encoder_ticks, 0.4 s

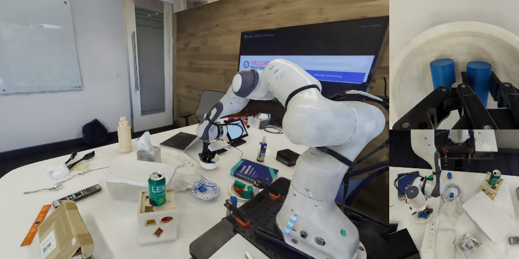R joints -27 66 6 -82 -11 148 -10, 638 -250 26, 0 0 -100, 13 99 0, 29. Camera -100 559 650, 69 -64 -34, -67 -74 4
1742,2799,2113,1115,1928,3732,1939,29

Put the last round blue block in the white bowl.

1745,2796,2112,1114,1926,3726,1942,0
